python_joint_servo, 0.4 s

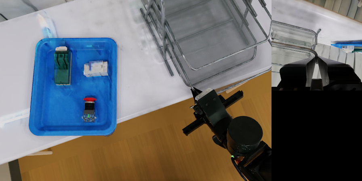R joints 17 105 17 68 7 -10, 368 -161 108, 90 16 -39, -26 95 -20, 6. L joints 0 5 2 -1 0 -2, 248 253 249, 99 0 -15, -1 100 -3, 86. Camera 278 34 749, 22 -7 -97, -32 -95 0
right.servo_j([0.298, 1.836, 0.300, 1.194, 0.116, -0.167])
right.gripper.move(0.006)
left.servo_j([0.007, 0.083, 0.041, -0.021, 0.006, -0.032])
left.gripper.move(0.086)

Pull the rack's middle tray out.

right.servo_j([0.338, 1.782, 0.169, 1.267, 0.173, -0.135])
right.gripper.move(0.000)
